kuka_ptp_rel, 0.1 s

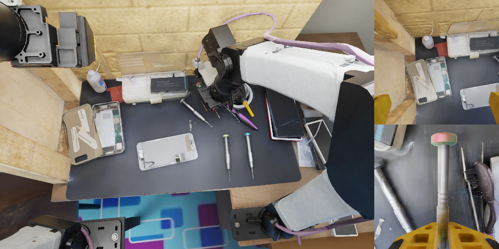R joints 18 102 62 -41 -2 -6, 321 -121 37, 15 8 -99, 41 -91 -2, 9. L joints -17 78 98 -82 -8 -13, 279 171 319, 49 0 -87, -2 -100 -1, 94. Camera 52 -4 570, 36 -7 -93, -8 -100 4

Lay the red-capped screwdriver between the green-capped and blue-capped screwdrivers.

R: PTP_REL {A1 0.08, A2 -0.16, A3 -0.16, A4 0.10, A5 0.14, A6 0.24}
R: GRIP(5.4)
L: GRIP(94.4)
